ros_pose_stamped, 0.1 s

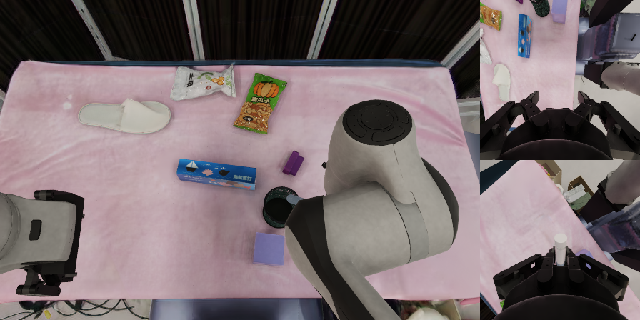R 394 -218 224, -13 -15 -98, -79 62 1, 19. L 335 251 323, 3 -2 -100, -100 -2 -3, 85. Camera 278 -24 849, 35 1 -93, -1 -100 -1
right_pose: {position: {x: 0.3937, y: -0.2175, z: 0.2238}, orientation: {x: 0.436, y: -0.894, z: 0.041, w: 0.092}}
right_gripper: {position: 0.0189}
left_pose: {position: {x: 0.3354, y: 0.2509, z: 0.3229}, orientation: {x: -0.713, y: 0.701, z: -0.018, w: 0.005}}
left_gripper: {position: 0.0850}

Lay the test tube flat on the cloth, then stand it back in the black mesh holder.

right_pose: {position: {x: 0.3993, y: -0.1837, z: 0.2118}, orientation: {x: 0.432, y: -0.887, z: 0.069, w: 0.145}}
right_gripper: {position: 0.0002}
